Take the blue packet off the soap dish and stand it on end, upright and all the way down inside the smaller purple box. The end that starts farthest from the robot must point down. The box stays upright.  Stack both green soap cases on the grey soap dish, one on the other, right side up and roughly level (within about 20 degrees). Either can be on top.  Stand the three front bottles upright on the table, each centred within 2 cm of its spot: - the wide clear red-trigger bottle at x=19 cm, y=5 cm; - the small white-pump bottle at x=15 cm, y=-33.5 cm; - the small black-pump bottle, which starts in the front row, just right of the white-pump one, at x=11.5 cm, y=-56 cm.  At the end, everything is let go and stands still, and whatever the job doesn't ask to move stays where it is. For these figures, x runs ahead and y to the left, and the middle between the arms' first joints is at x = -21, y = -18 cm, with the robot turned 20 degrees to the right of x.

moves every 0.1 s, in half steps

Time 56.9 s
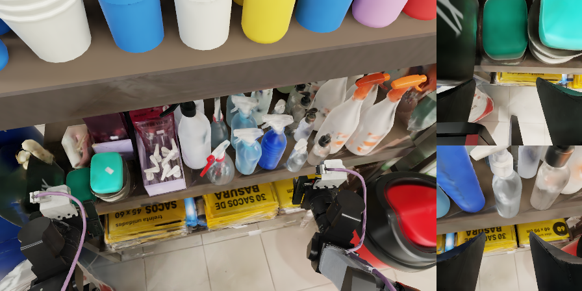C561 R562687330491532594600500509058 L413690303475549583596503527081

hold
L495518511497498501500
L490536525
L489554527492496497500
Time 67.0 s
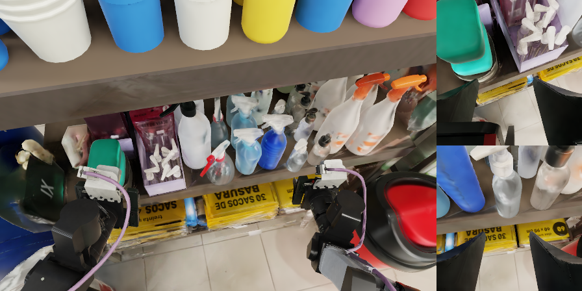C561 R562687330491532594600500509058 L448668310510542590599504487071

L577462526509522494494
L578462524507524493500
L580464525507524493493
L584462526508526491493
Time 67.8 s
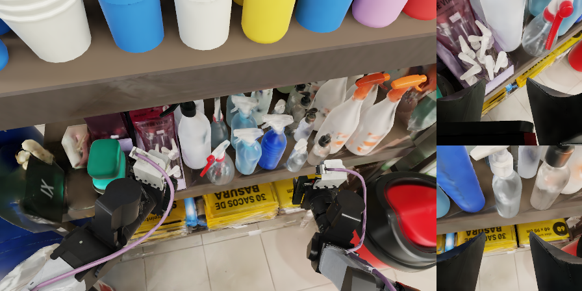C561 R562687330491532594600500509058 L473666317537541583591502459054

L567468512504526493500
L559464509507524493494
L555464511507522493494
L554464513507520493500
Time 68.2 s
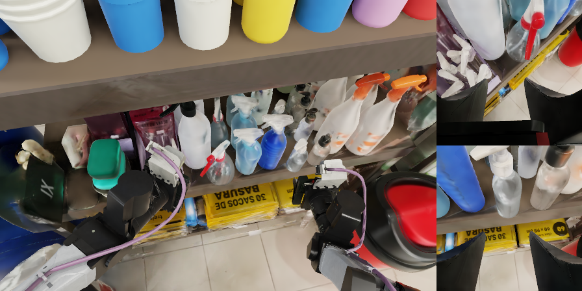C561 R562687330491532594600500509058 L481665319546541579587500450048

L548466511506518494500
L542466509506516494500
L538466509506514494500
L535466509507514493500
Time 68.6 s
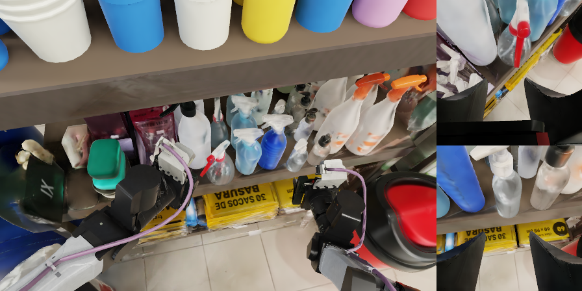C561 R562687330491532594600500509058 L485664320550542576583499445048

L533468508509514494500
L533468508509512494500
L532468507506512494500
L525468505506510494500
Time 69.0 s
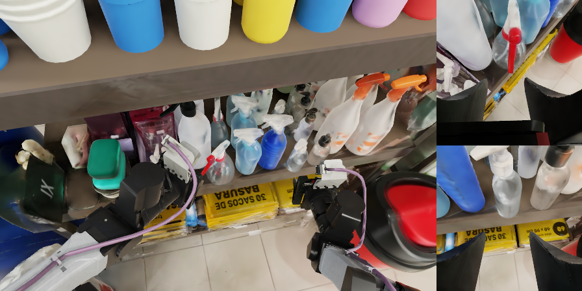C561 R562687330491532594600500509058 L488664320553541574581499442048

L520468506506508494500
L517472504508506496500
L514472505508504496500
L514474505508504496500
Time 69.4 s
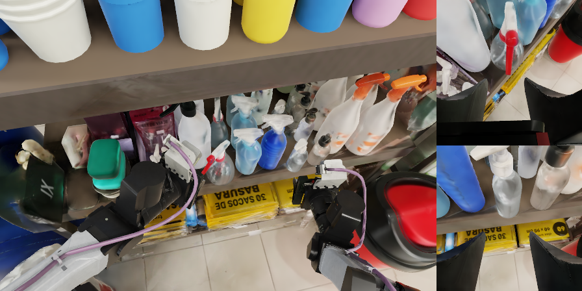C561 R562687330491532594600500509058 L489664320555541573580499441048

L513474506506504494500
L509476504505504496500
L508484503
L504492501
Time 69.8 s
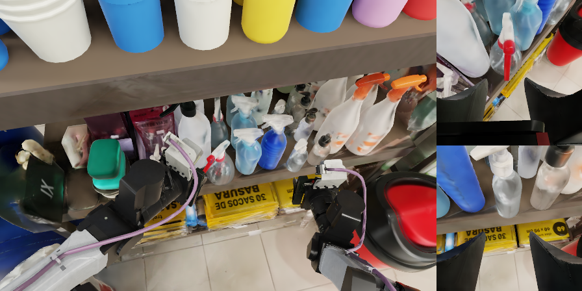C561 R562687330491532594600500509058 L490661321556538573580499439048

L502498501
hold
hold
hold
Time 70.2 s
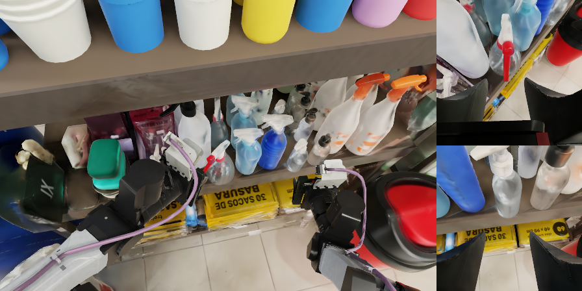C561 R562687330491532594600500509058 L491660321557538573579499439048

hold
R499508523 L515510520504496498500
R495514547 L532520539508494496500
R492520565 L536530546504494498500
R495514572 L527532545499492502500
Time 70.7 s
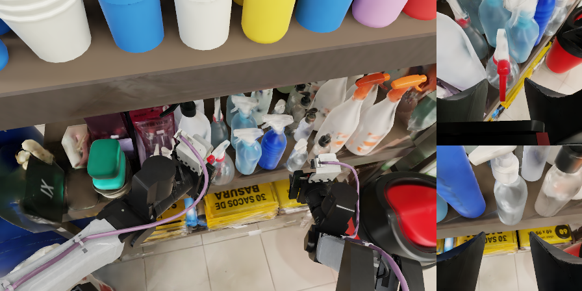C561 R560691337490533594599500511058 L497663327559533574578499438048

R500504553 L512516532498492499500
R501504544 L513502531501492498500
R502502540 L513500531498492499500
R499504540 L515502532498492499500
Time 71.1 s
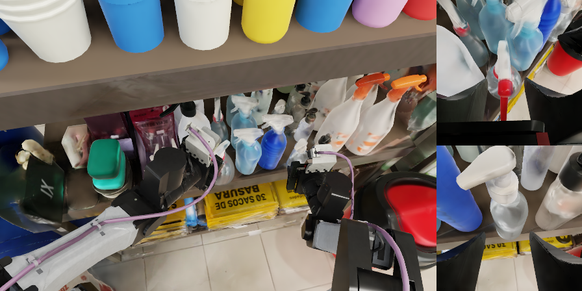C561 R560692343490533594599499510058 L501663332558532575579500439048

R500502529 L507506522497494501500
R501500527 L505504518498494499500
R501500527 L505502518498494499500
R498502528 L505504518498494499500
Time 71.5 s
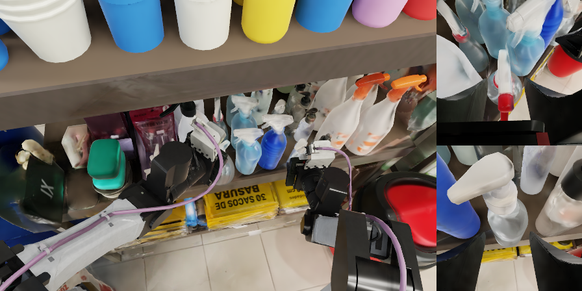C561 R560693346491533594599499510058 L503663335558532575579500439048

R498502528 L505504518498494499500
R499502526 L503504517498494499500
R499500526 L503504517498494499500
R499500523 L503504514497494501500
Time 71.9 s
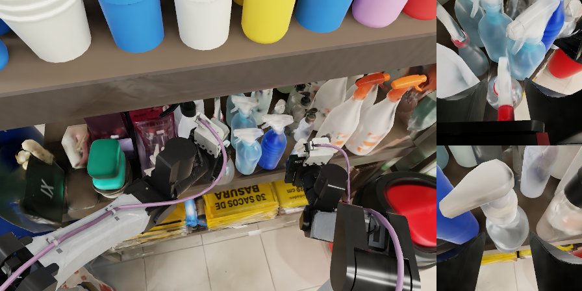C561 R560694348491533594599499510058 L504663337558532575579500439048

R498498518 L498506511497494501500
R500498514 L496506507497494501500
R499498512 L493510503497494501500
R498498513 L493508503497494501500
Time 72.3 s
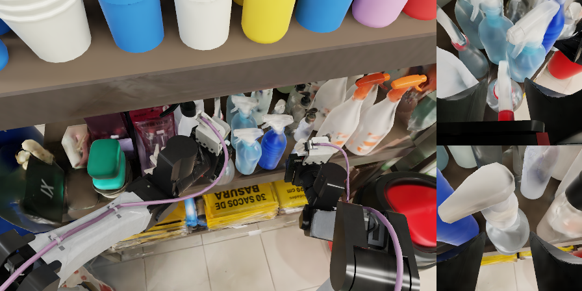C561 R560694349491533594600499510058 L505663338558532575579500439048

R499498512 L493508503497494501500
R500500510 L493508503497494501500
R501498506 L493508503497494501500
L494506501
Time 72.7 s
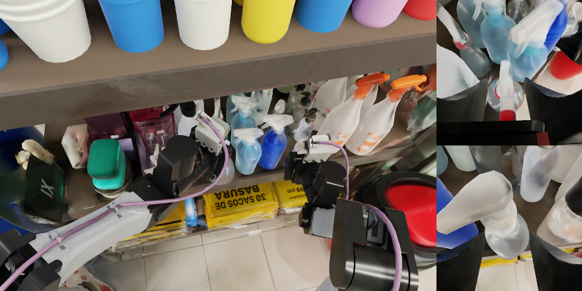C561 R560694350491532594600500509058 L504663338557532576580500440048

L496506499
L498504499
L499504497
L499504497
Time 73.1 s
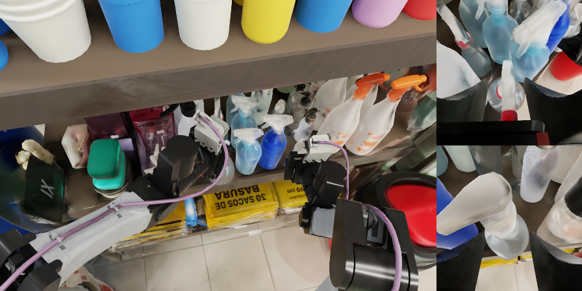C561 R560693350491532594600500509058 L504663338556532576581499441048

L499504497
L499504497
L499504497
L501504498
L501504498
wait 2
R500500500500498500460 L499502497500502500460
R500500500500498500460 L501502498500502500460
R500500500500500500460 L501504498500502500469
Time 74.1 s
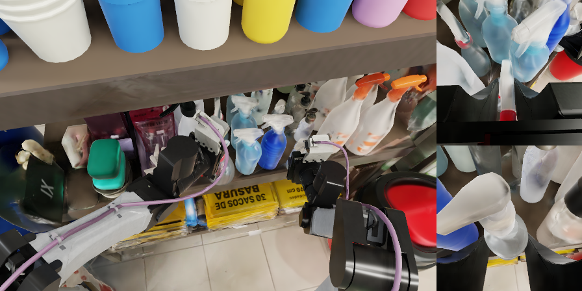C561 R560693350491532594600500509042 L504664338556532576581499441019

R500502500500500500460 L498502499500500500481
R500502500500500500460 L498502499500500500481
L498504499500500500481
R500474486 L496488492
R501450474 L492474487
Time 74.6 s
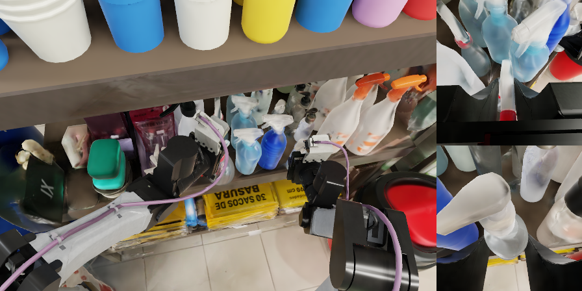C561 R560693349491534594600501509042 L504664338556533576581499441019

R495446453503498499490 L481480460499500502490
R491452438508496498490 L475490437499498502490
R484484424500494500490 L473498426499498502490
R462506424494492501490 L467496424
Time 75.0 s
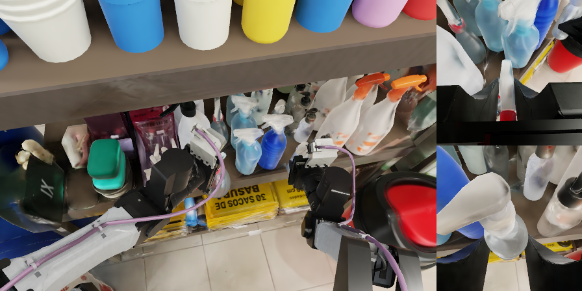C561 R558685342490531595599500510042 L501663328557536574580500439019

R444504433497490501490 L462496424500492500490
R443504445500492500490 L464494435501490498490
R436508452 L457492442502484497490
R433510457497500501490 L445492449502480497490
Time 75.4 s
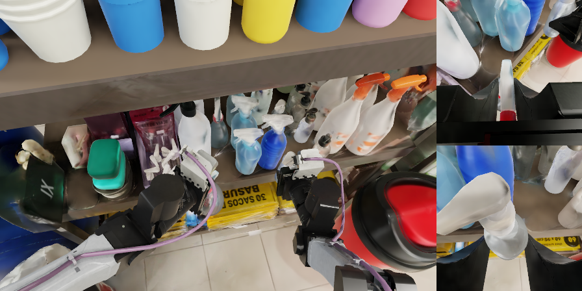C561 R546685335483530594598499518042 L496664316555537575581500441019

R435508461 L442488451504478498490
R441508462497506501490 L432482458505472496490
R442510461497506501490 L422484462505466496490
R442512461497508501490 L413486465505462496490
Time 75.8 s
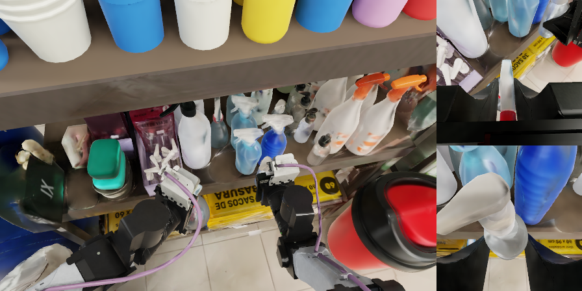C561 R532684331479530593597499523042 L487663306547538580586501449019

R445512460496508499490 L408486472505460496490
R448512462496510499490 L405486477507460497490
R451510465497510501490 L405486479507460497490
R453508470499510502490 L406488482505462496490
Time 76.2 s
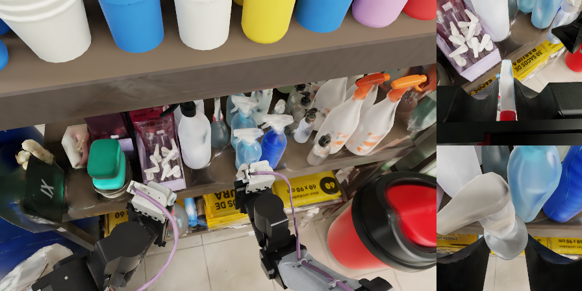C561 R518685326476531592597499526042 L473661301533537587593502464019

R455508477499510502490 L404488485506464494490
R456510482497510501490 L404490488506464494490
R463502504500510500490 L403490490505466496490
R467494524503510502490 L399490492505464496490
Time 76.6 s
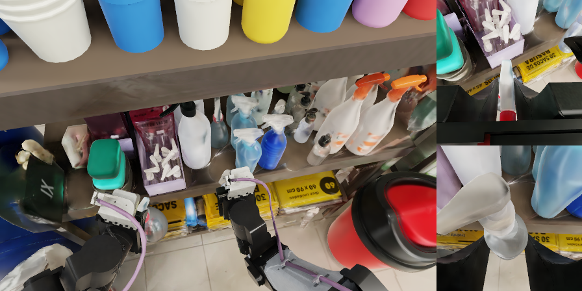C561 R509687324476532592597498526042 L459660297520536591598502478019

R473496533502510501490 L404486493506466494490
R476498542502508501490 L405486494506468494490
R481496550502506504490 L407490495505472496490
R484498552502506504490 L418492493503478499490
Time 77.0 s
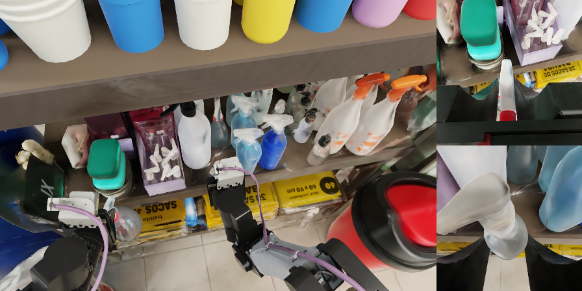C561 R504688331478533592597498524042 L440659297498533594600499503019

R489500553 L428498492500486500490
R489502555 L437504493500492500490
R495502554 L446504495500496500490
R498508542 L459506504500504500490
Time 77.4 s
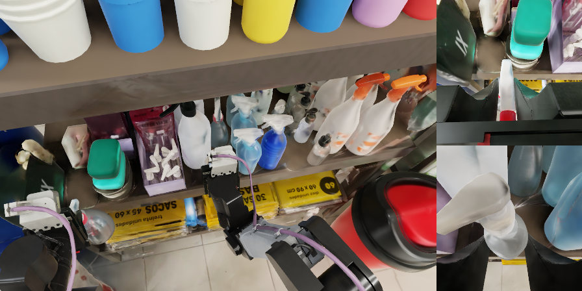C561 R501689339480532593598498522042 L423660295477534591597498525019

R499512533 L460506516502504501490
R501512523 L472506520502506501490
R504516519 L475512536499500502490
R504518522 L469510554501492503490
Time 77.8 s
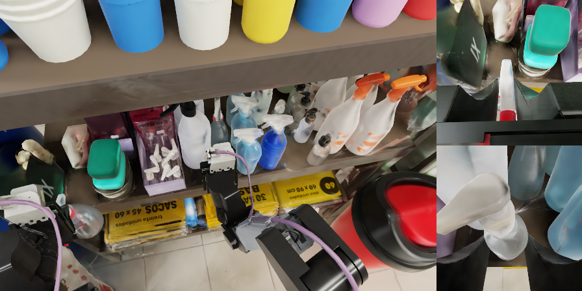C561 R500692342480532593598499522042 L416659300474532591596498528019

R505514518 L462514566496480502490
R508508510 L457524563494470498490
R507498507 L464520543496470499490
R507498507 L463514530498472499490
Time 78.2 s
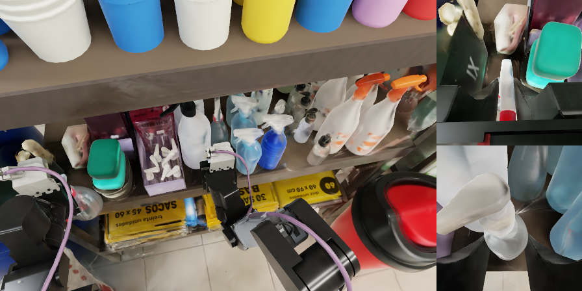C561 R500693343480532593598499522042 L412662312468535588594499534019

R508498506 L465502530503478502490
R508498506 L473498523503486502490
R507498504 L479498520502490501490
R502498504 L483490522506494502490
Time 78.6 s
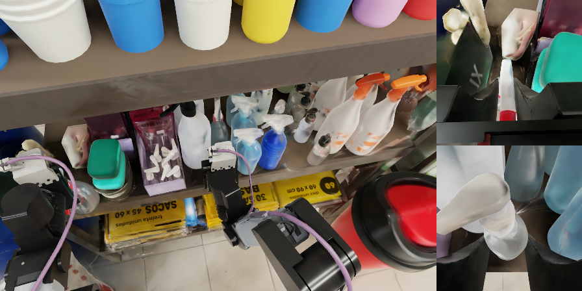C561 R501693343480532593598499521042 L409663316463535586592500539019

L483488525506494502490
L487486515504496501490
L487486513504496501490
L487486515504496501490
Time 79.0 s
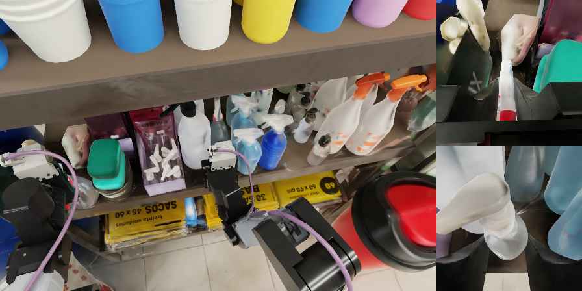C561 R500693344480532593598499522042 L408664319463533587592500540019

L488486518
L488486518
L488486518
L488486514
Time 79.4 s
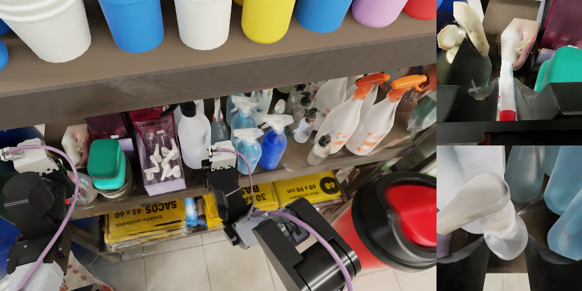C561 R500693344480532593598499522042 L407664322463533587592500540019

L490486508
L491486503
L491486503
L491488503
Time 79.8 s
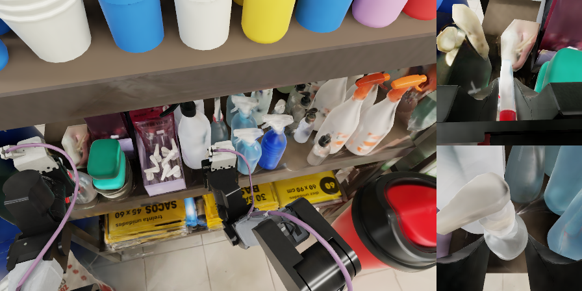C561 R500693344480532593598499522042 L407664323463533587592500540019

L492488502
L494488501
L496492499
L497496501
